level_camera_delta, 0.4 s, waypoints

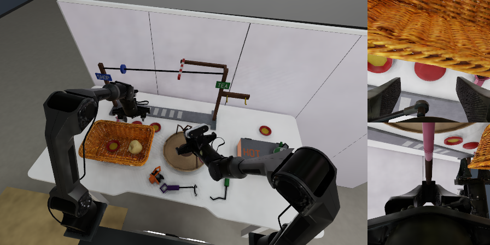R 35 602 421, -43 36 83, -89 0 -45, 18. L -217 690 562, -2 98 18, -100 0 -10, 76. Camera 758, 2 78 62, 100 -3 0

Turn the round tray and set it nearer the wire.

R500495501502500501482 L500500499499500500501
